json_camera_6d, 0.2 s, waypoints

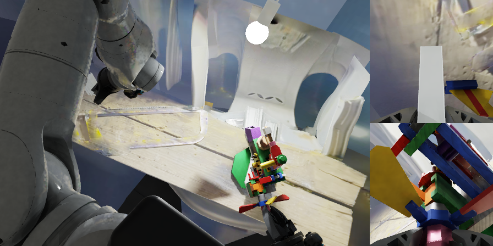R 222 237 843, -42 -78 46, 68 6 73, 22. L -262 -110 933, -60 9 79, -37 85 -38, 17. Camera 972, 0 -33 -94
{"right": {"position": [0.222, 0.237, 0.843], "rotation": [0.595, -0.621, -0.510, 0.684, 0.058, 0.727], "gripper": 0.022}, "left": {"position": [-0.262, -0.110, 0.933], "rotation": [0.704, 0.525, 0.478, -0.374, 0.846, -0.379], "gripper": 0.017}}

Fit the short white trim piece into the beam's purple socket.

{"right": {"position": [0.226, 0.236, 0.842], "rotation": [0.580, -0.633, -0.513, 0.688, 0.045, 0.724], "gripper": 0.000}, "left": {"position": [-0.240, -0.081, 0.891], "rotation": [0.735, 0.599, 0.317, -0.452, 0.782, -0.430], "gripper": 0.000}}
